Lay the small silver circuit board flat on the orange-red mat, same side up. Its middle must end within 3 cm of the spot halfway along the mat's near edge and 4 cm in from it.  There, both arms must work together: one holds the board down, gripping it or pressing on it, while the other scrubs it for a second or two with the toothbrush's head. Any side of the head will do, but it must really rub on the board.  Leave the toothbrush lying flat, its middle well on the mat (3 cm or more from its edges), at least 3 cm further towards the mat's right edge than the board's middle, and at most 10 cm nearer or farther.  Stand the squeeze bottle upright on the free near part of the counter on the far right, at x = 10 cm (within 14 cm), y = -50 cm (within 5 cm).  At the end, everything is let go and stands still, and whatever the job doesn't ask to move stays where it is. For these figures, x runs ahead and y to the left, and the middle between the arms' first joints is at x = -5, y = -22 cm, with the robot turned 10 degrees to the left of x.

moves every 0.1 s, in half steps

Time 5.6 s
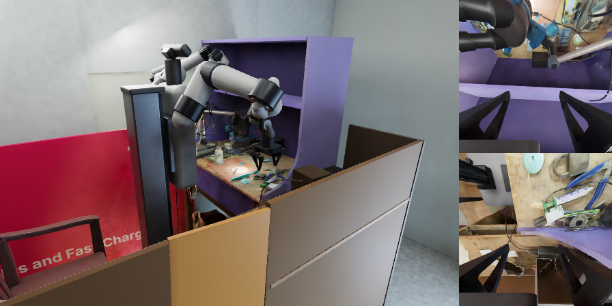C520 R538624534502600496583501555089e524535462 L510552620547583529441505581089e408540630

R479502517499484498500
R456502537498468493500
R439500553496458493500
R449490562499458489500
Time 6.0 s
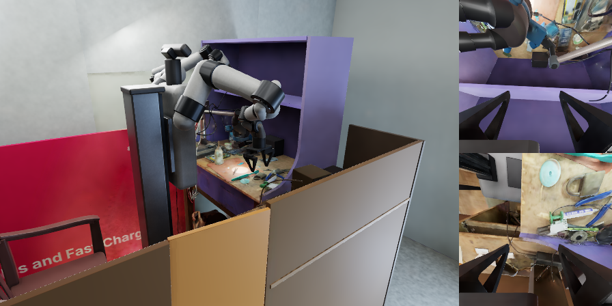C520 R530626539506600493570501571089e526536467 L510552620547583529441505581089e408540630

R454492558499460489500e518484561
R452494551496460491500e516480567
R457492556499458487500
R456492560499458487500
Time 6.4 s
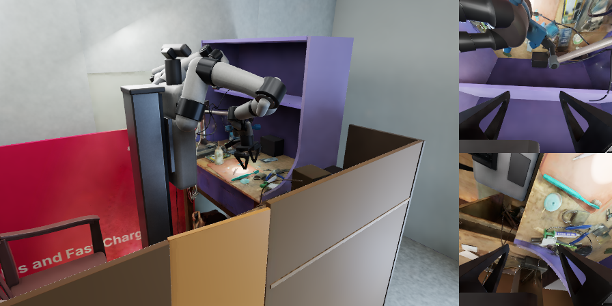C520 R519627548513599494549499587089e530535479 L510552620547583529441505581089e408540630

R450500552496458491500
R454498553497458489500
R454498553498460487500
R454498553500460485500e499482589
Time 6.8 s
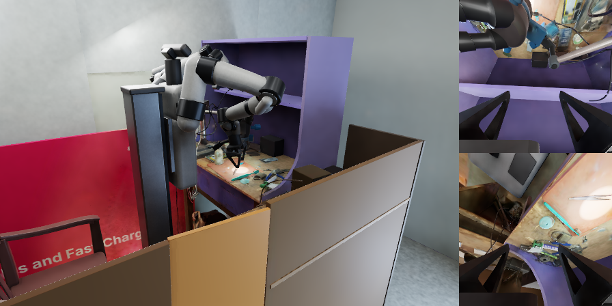C520 R509628557521598496524499597089e532536494 L510552620547583529441505581089e408540630

R455498554500460485500e493480591
R459498557501460484500
R458500559502460484500
R457500556501458484500
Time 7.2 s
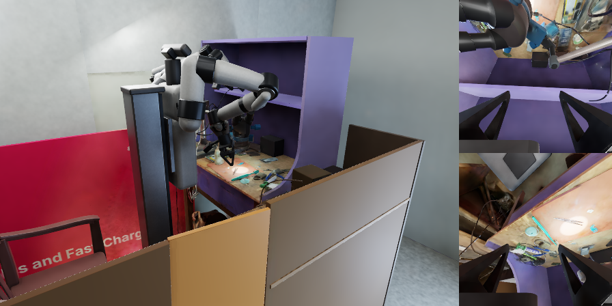C520 R500629567530595504497497600089e530534511 L510552620547583529441505581089e408540630

R459500555501460482500
R459502557503460482500
R461504557504462480500
R463502558505462481500
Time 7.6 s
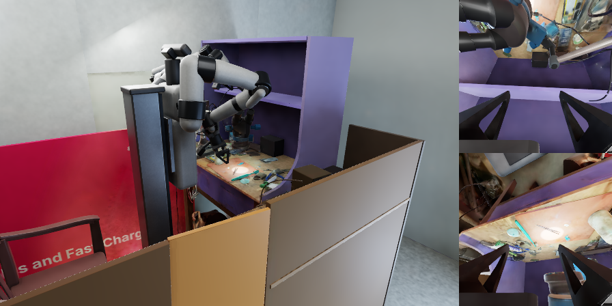C520 R492631578538591515472496596089e525534525 L510552620547583529441505581089e408540630

R461502557505462481500
R463504558506462479500
R463504558506460479500
R461502557505460481500
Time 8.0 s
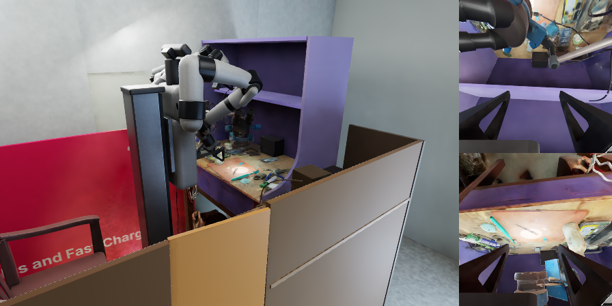C520 R484632589543586529448496585089e517534537 L510552620547583529441505581089e408540630

R468502560507462481500
R474502561510462480500
R485500537506476487500
R488498534507478490500
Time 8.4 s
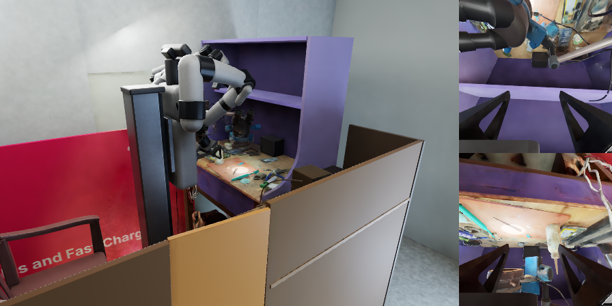C520 R479633598543580542432498574089e511534544 L510552620547583529441505581089e408540630

R490498541509476490500
R494498544508476488500
R494496527505484491500
R498498522504486493500e499504502
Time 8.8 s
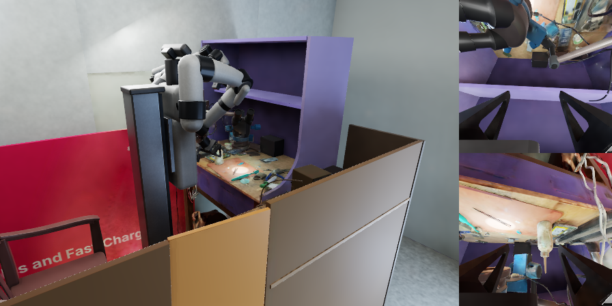C520 R478633605541576550424499565089e509534546 L510552620547583529441505581089e408540630

R498500522506484493500e502506501
R498502520505488495500
R494504513501490496500
R490504512501490498500
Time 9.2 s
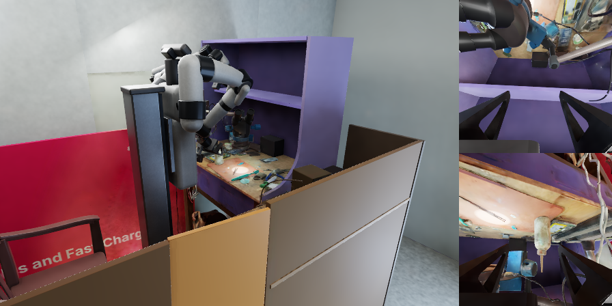C520 R480633608541573555420500560089e509534546 L510552620547583529441505581089e408540630

R486502513502490499500
R490502514503490497500
R490504512503490497500e504514499
R489504509502492499500e509516496
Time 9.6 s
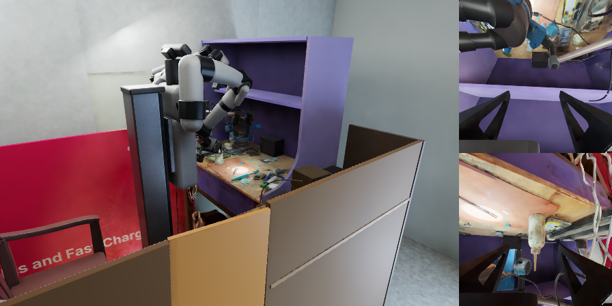C520 R478633611538570560416500554089e509534546 L510552620547583529441505581089e408540630

R491506502
hold
hold
R496502499
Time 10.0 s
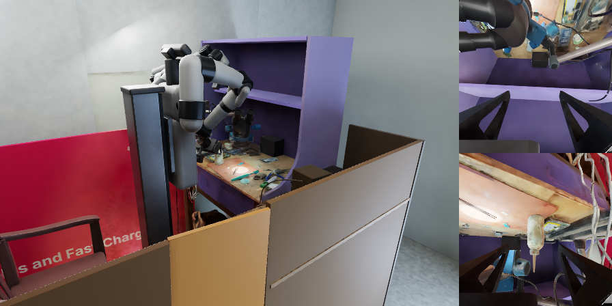C520 R478633611538570560416499554089e509536546 L510552620547583529441505581089e408540630

R496502499
hold
hold
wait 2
R510514522500500500493
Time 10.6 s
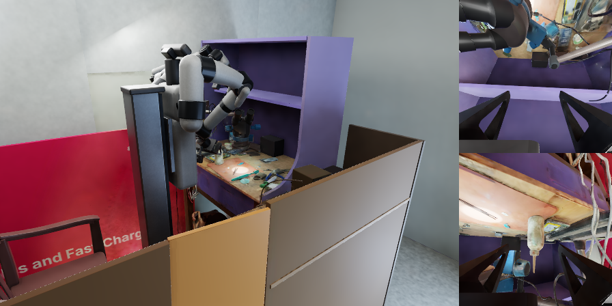C520 R478634612539571559416501554088e509537546 L510552620547583529441505581089e408540630

R525530545500500500493
R525532551499500502488
R509528542499498504492
R495514524e507528498
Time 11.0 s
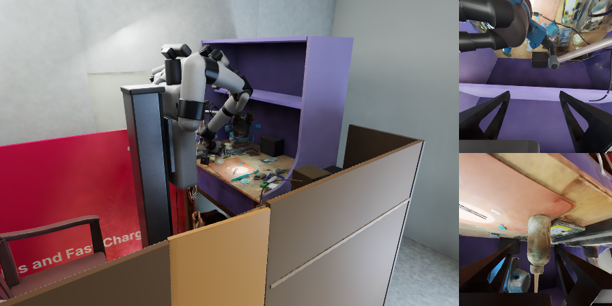C520 R484640620539570559416502554074e510542547 L510552620547583529441505581089e408540630

R498510516501500504490e510526493
R501512517501500504490
R511510512500502500463
R502500507502500501468
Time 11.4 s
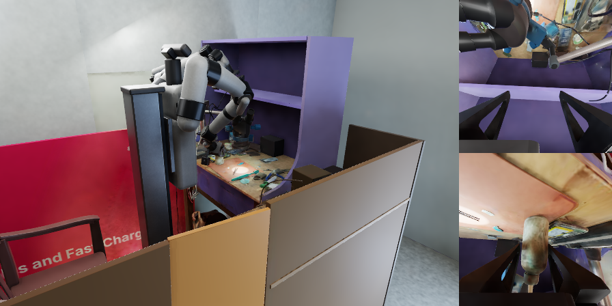C520 R485642623539570559416501554046e510545546 L510552620547583529441505581089e408540630

R493498502501498502483
R496500501501498502489
R493498502501498502490
R491498502501498502490
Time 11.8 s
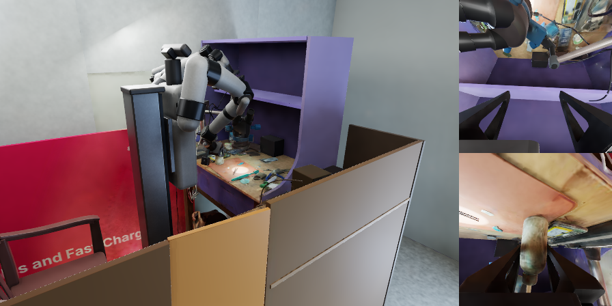C520 R485642623539570559416501554042e511545546 L510552620547583529441505581089e408540630

R491476489
R489454474
R501458484
R526476503502504492490e509484492
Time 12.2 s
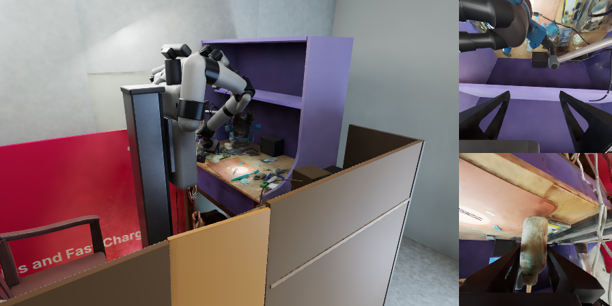C520 R480637619535572560415498552042e512542545 L510552620547583529441505581089e408540630

R526490503500504494490e506496493
R515494504
R512494503
R510494503
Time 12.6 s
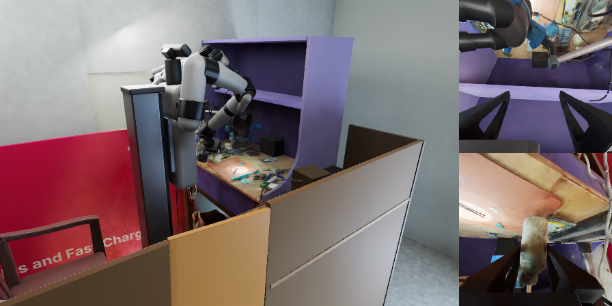C520 R482636619536571560415499553042e513542544 L510552620547583529441505581089e408540630

R508496502
R508496500
R506498500
R506498502
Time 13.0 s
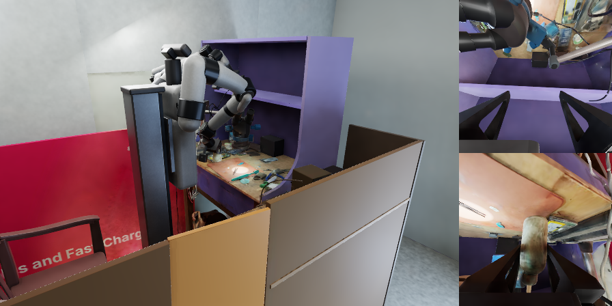C520 R482636620537571559415499553042e513541544 L510552620547583529441505581089e408540630

R504498501
hold
hold
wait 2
R500498471
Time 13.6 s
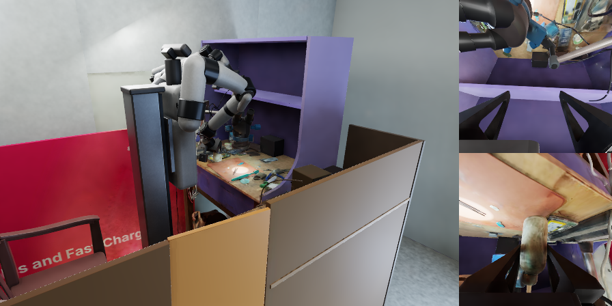C520 R483636619537571560416499554042e513541544 L510552620547583529441505581089e408540630

R498498441500502500490
R497500422
R502502449
R507498454e522504475
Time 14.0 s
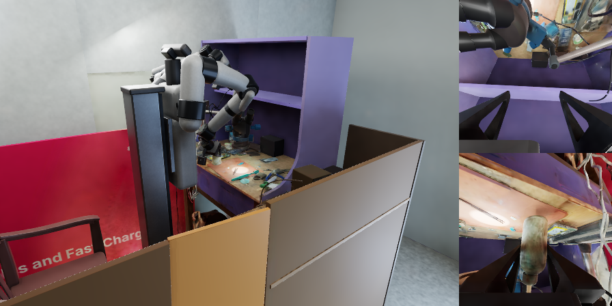C520 R482635608538571559416500554042e515539540 L510552620547583529441505581089e408540630

R513496441502502499490e526504466
R512504420
R507508448
R512500458
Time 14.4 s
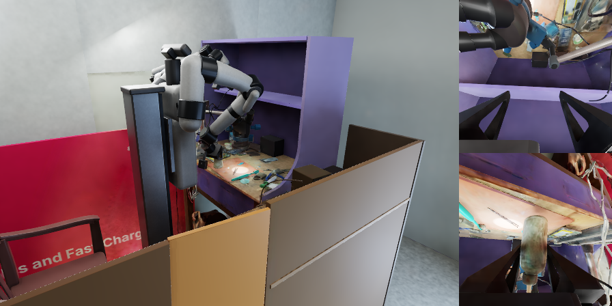C520 R484635596539571559417500555042e520538535 L510552620547583529441505581089e408540630

R523496448e527498456
R530504425e535500441
R524508446
R513506448
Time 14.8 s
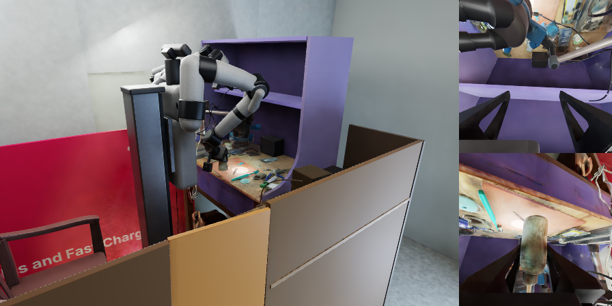C520 R490635586540570559417501556042e524537526 L510552620547583529441505581089e408540630

R513500441
R523504426e533506420
R521502456e532516424
R516506451499506504490
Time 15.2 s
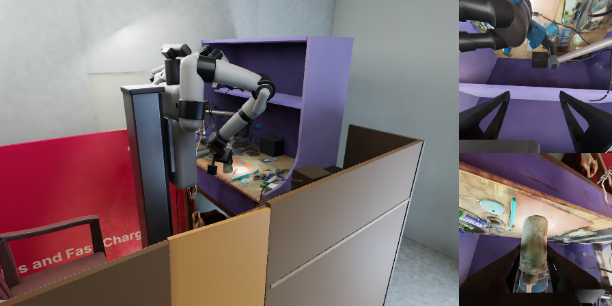C520 R497633576541569559417502555042e528536513 L510552620547583529441505581089e408540630

R505508437498504506490
R512510420498504508490e521528375
R510516436496506507490e513528402
R504514443498508508490
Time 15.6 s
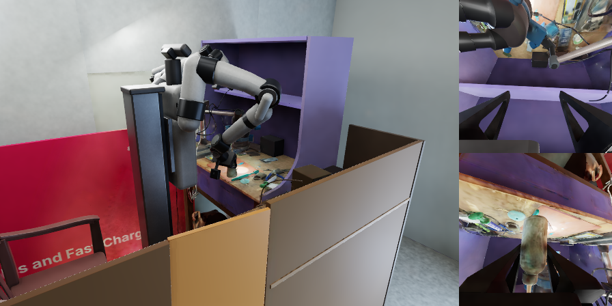C520 R501634564543569558419503558042e531538495 L510552620547583529441505581089e408540630

R498504443500506506490
R505508424498508506490e486512388
R499516439496506507490e486516411
R498514443497508510490
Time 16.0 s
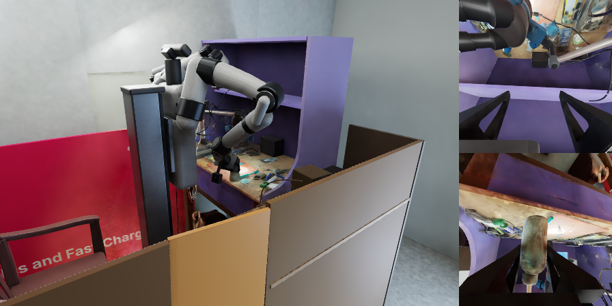C520 R505634553546570555421503562042e528539478 L510552620547583529441505581089e408540630

R499502446502510507490
R505504424500514506490e464498409
R494514440498510508490
R491514443498510508490
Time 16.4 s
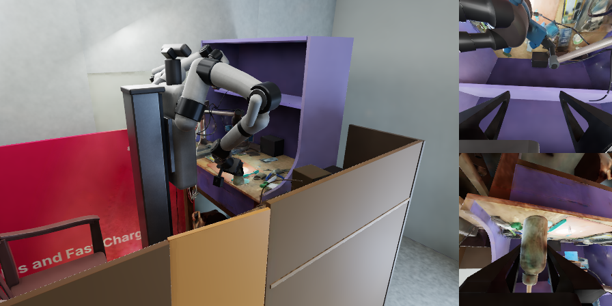C520 R509633542550569552426503568042e523537466 L510552620547583529441505581089e408540630

R494506440502510507490
R504510420500516508490
R491512443498512508490
R490508449500512508490
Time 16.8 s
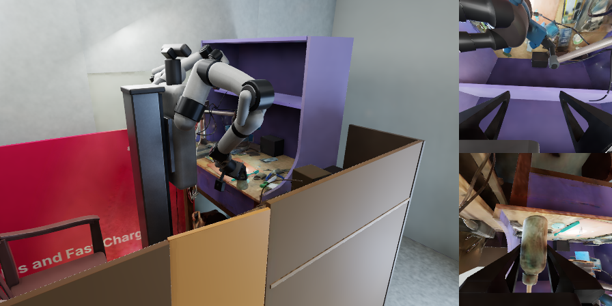C520 R512634531554569548432502574042e516533457 L510552620547583529441505581089e408540630

R492506440502514507490
R502510420500520506490
R492512448498512506490
R492512448498512506490
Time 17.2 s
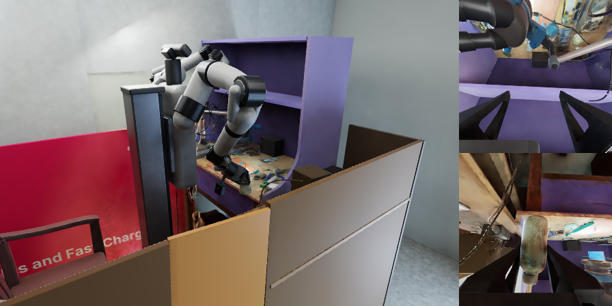C520 R515633520559569542441502581042e510530451 L510552620547583529441505581089e408540630

R495510438500514506490
R500512419500518506490
R493512444500512506490
R490514447498514506490
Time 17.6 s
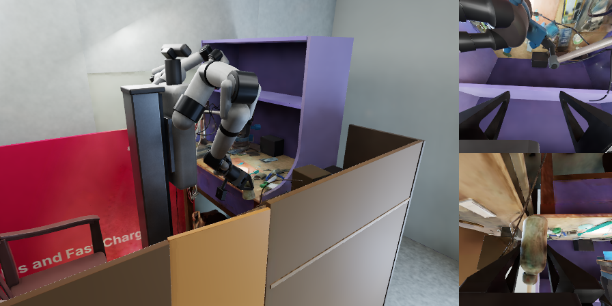C520 R518634509563568536449501586042e505527448 L510552620547583529441505581089e408540630

R495512438500518506490
R495516424500520508490
R491514443498514508490
R487516457498510506490
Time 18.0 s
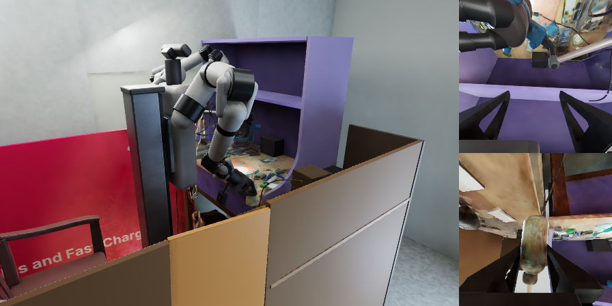C520 R521634498567569529459501591042e503526447 L510552620547583529441505581089e408540630

R488516461500510506490
R487520459500510508490
R484516468500508506490
R485514473500506506490
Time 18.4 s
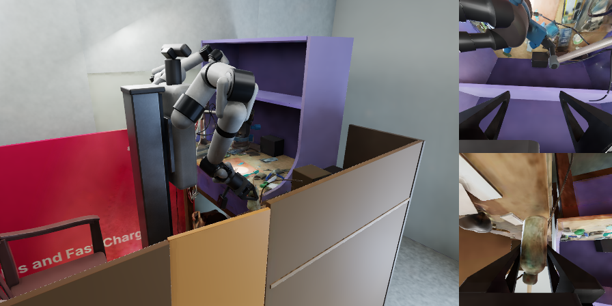C520 R522636492568569525465501594042e503526447 L510552620547583529441505581089e408540630

R482512482500504506490
R482516491500502506490
R483520493
R483522493
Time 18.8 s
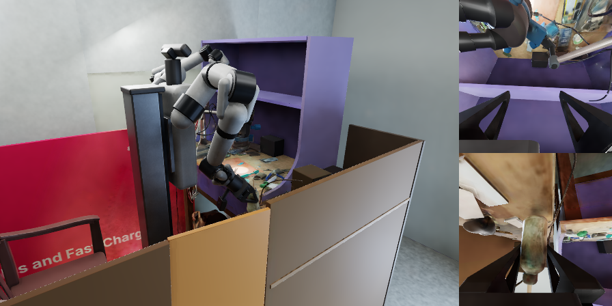C520 R522638490568569524466501594042e504527447 L510552620547583529441505581089e408540630

R485520496
R483522493
R485520494
R485516494e504516493
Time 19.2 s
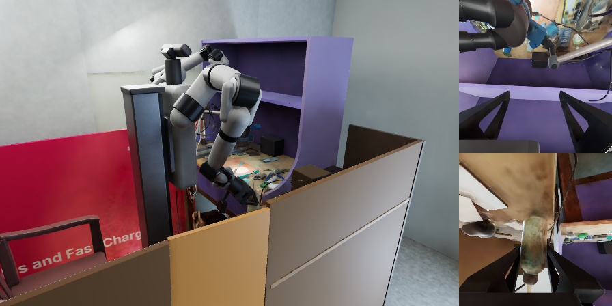C520 R523640490568569525466500594042e506530448 L510552620547583529441505581089e408540630

R485512496501502504528e502512492
R472512490498502508528
R465516486497502510519
R478508496
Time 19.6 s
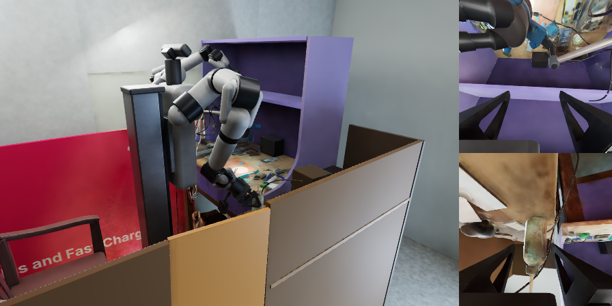C520 R523640490568569524466500594069e507531447 L510552620547583529441505581089e408540630

R476508495498500506500
R484506498
R490504499
R494502500
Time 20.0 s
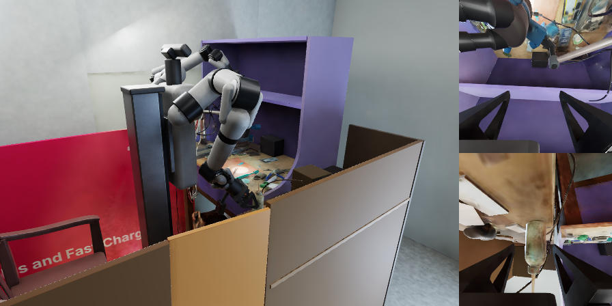C520 R521641489567570524466500594069e506530447 L510552620547583529441505581089e408540630

hold
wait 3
R480478503496500515505
R462454504490500528505
R488452497493502517500 Le484466491
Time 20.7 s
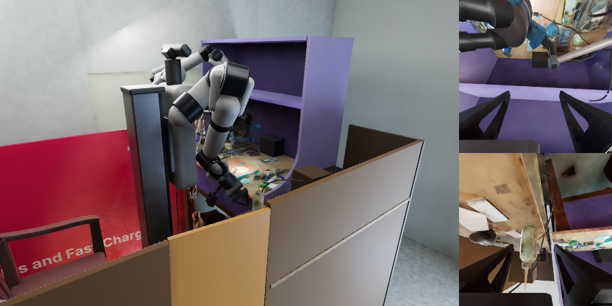C520 R512637490555581520466500594073e498521446 L510553620547584528442505581089e408539630

R506462516492500512500 Le480454488
R487468546491494524500 L498494506
R500466544499496512500 L501496502
R512482539496496507500 L490514499494500507492e481460486
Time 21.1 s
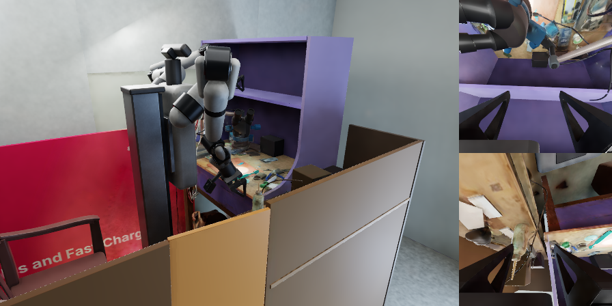C520 R508633496542589517463500593073e490512446 L509553620546584528442505581087e406534628

R503494555492492514500 L477524500490498514492e474448480
R503490576496492515500 L471518508494496515500
R513494577497492510492 L473516507492498512491
R531494582498492506492 L470528504491500516491
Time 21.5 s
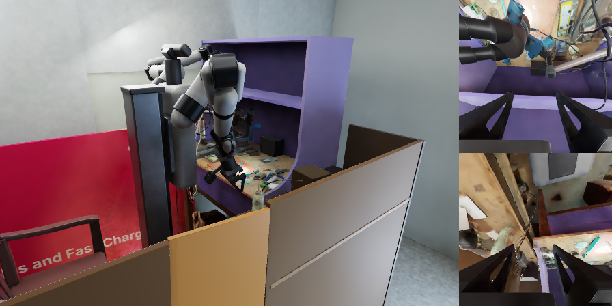C520 R506634508530595512460500592067e495517445 L505557620538589523440504580074e403529626

R533496580501492504500 L469528506491498516500e485468485
R537500575501494502494 L470526504491498516491e488466484
R538504569501496502493 L474514505492498512491
R541508568 L474516505492498512500
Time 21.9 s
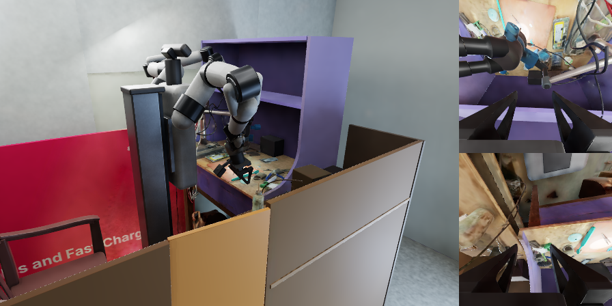C520 R515633523528595514457499590058e508526449 L500562620528594518439503579062e402525625

R519510537 L480518505493498510500
R518510538499500504493e540514536 L478518504493498509491
R530512548498502506493e546514549 L474522503492500512491e489476487
R560496582504496495500 L468530501492500514500e492476485
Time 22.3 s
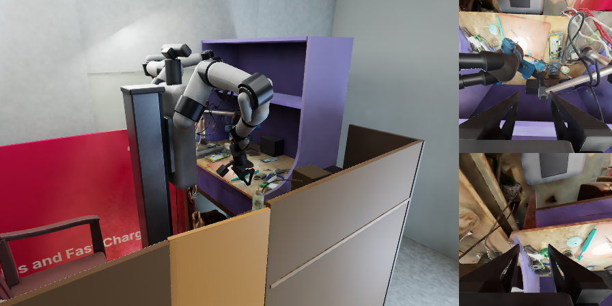C520 R517638531523597512458499591051e517531456 L495568620518598512439502579053e402524624

R548488564506498493500 L482506503496498505500
R535498545501500498494 L484506499497500503491
R540504551500500500494 L474522497493500509491
R550502573502498499500 L468530495493500510500
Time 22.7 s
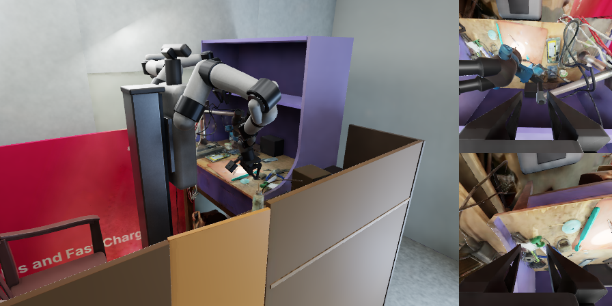C520 R526637542525596514457498590045e523536463 L492570620515598511439501579044e401523623

R525504545e524508538 L476524497494498507500
R520508541499500504493e522510540 L476524495494498507492
R534506555501500502493 L472530490494500507491
R557492583505498497500 L466538486494502507495e483476480
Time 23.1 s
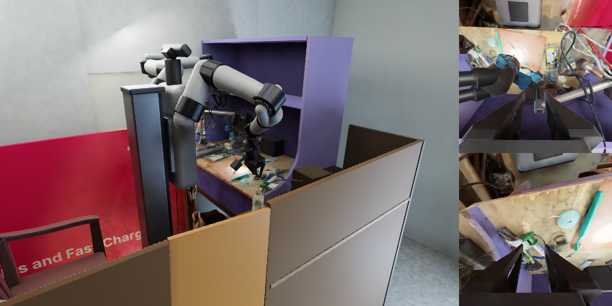C520 R531640551523597513457498590038e528540471 L487575618510599507439501579035e399522622

R529496550 L475526493496502505500e488478482
R521502543501500502493 L480514496500500500492
R530506556501502502493 L480516496501500498492
R542506570 L468534487
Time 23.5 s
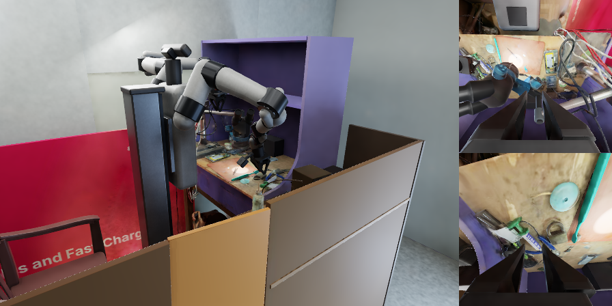C520 R538641562523596514457497590031e532544478 L484580617509599507441500581027e397519620

R515504548 L476528489
R513510543499502504500 L474528488497498503491
R524512555499504504500 L471534485498500501491
R535508573503506503500 L464544479
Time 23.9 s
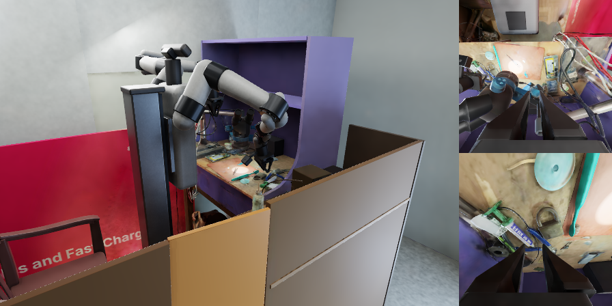C520 R544643571523597513459497591031e534549486 L480586614508599506443499582017e394518618

R512502551 L476528489
R512506547501504502500 L476526489498498499493
R521510556499506502500 L473534484499500498492
R528508568502508501500 L466540480
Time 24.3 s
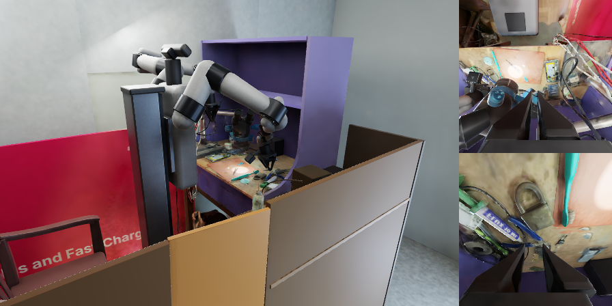C520 R549645582523597512462497593031e535554495 L476592611509599507444499583009e392515615

R510502553 L477526487498498499500
R505504541501504502500 L480520490498500499492
R512504537 L482516489499500498492
R517502536502506501500 L486512490
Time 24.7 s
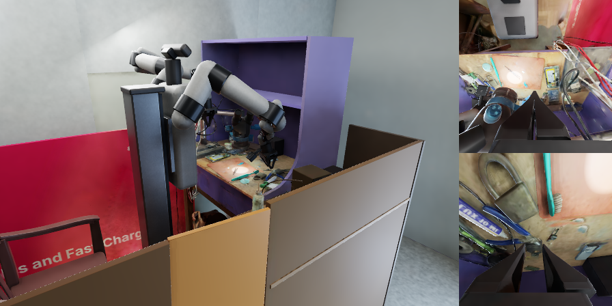C520 R551646589523597512465496593031e534558502 L471597609508600506444499583000e390515613

R507500533 L492508491
R505502524 L493506494499500496500
R511500520 L491506493
R510498517502502501500 L493504494
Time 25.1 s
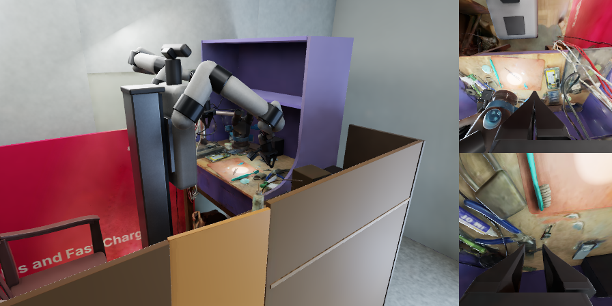C520 R552647594523597513466496594031e534560506 L470599608508599507445499583000e389514612

R508498515 L493504494
R508498515 L495502495
R508498515502502499500 L495502495
R508498515 L495504495
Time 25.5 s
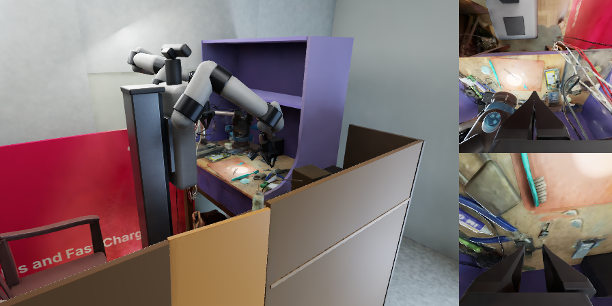C520 R552647596523596513466496594031e533560508 L469600607508599507445499583000e389514611

R507498512 L496502493
R508496509 L497500495e495496482
R506496508 L499498496e497496482
R505496505 L506492508
